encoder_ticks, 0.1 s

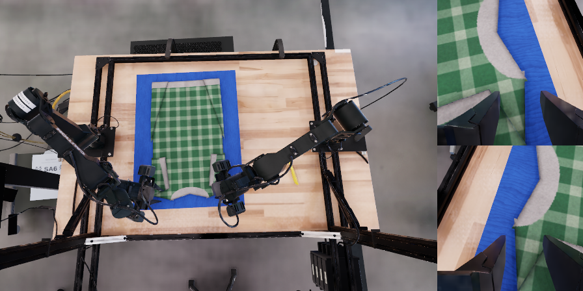R joints 29 109 78 -20 8 10, -217 -14 121, -18 60 -78, 96 29 0, 29. L joints -49 84 50 -24 -24 -31, -223 183 118, -11 -61 -78, -98 20 -2, 31. Camera -273 -29 1014, 24 0 -97, -2 -100 -1
2380,3294,2931,1821,2135,2157,29,1487,3008,2621,1773,1778,1696,31

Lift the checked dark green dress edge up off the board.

2380,3296,2930,1823,2131,2151,29,1487,3010,2619,1776,1780,1694,30
